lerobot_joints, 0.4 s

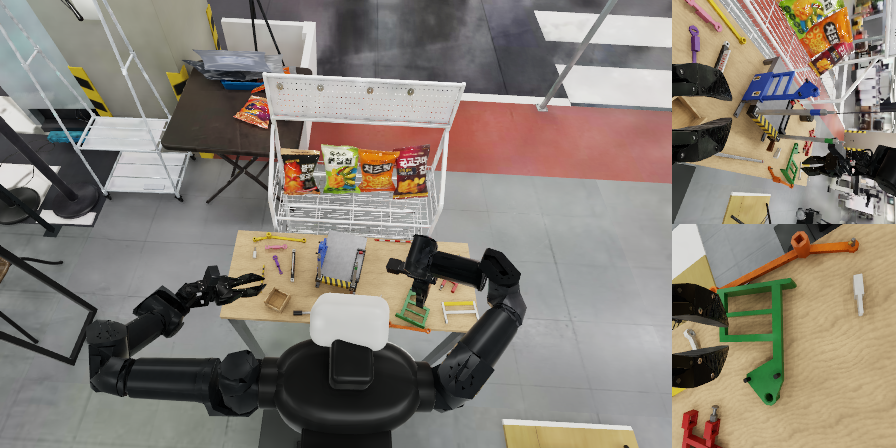R joints -89 -45 111 -103 -55 82 27, 360 -311 58, -17 -20 -96, 90 -43 -7, 23. L joints 105 91 61 -101 59 -27 -36, 369 273 190, 38 -82 -42, -91 -42 0, 24. Camera -125 42 1408, 52 -1 -85, 2 -100 3
{"right_j1.pos": -88.7, "right_j2.pos": -45.0, "right_j3.pos": 110.8, "right_j4.pos": -103.0, "right_j5.pos": -54.6, "right_j6.pos": 82.3, "right_j7.pos": 27.0, "right_grip.pos": 25, "left_j1.pos": 104.6, "left_j2.pos": 90.9, "left_j3.pos": 61.2, "left_j4.pos": -101.4, "left_j5.pos": 59.5, "left_j6.pos": -27.5, "left_j7.pos": -36.5, "left_grip.pos": 25}

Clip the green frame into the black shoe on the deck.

{"right_j1.pos": -89.0, "right_j2.pos": -44.5, "right_j3.pos": 112.1, "right_j4.pos": -102.8, "right_j5.pos": -54.3, "right_j6.pos": 81.8, "right_j7.pos": 26.6, "right_grip.pos": 26, "left_j1.pos": 104.6, "left_j2.pos": 90.9, "left_j3.pos": 61.2, "left_j4.pos": -101.4, "left_j5.pos": 59.5, "left_j6.pos": -27.5, "left_j7.pos": -36.5, "left_grip.pos": 25}
